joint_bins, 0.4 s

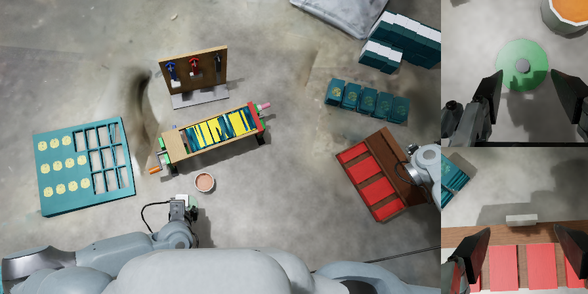R joints -99 14 39 95 130 -7 54, 323 -650 235, 20 -39 -90, -90 -44 0, 65. L joints 58 -48 47 -111 -79 5 -67, 204 107 83, 35 -1 -94, 0 -100 1, 48. Camera 126 -12 1329, 23 -1 -97, -3 -100 0

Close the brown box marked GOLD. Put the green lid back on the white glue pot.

128 128 128 128 128 128 128 165 132 124 123 138 132 130 135 125
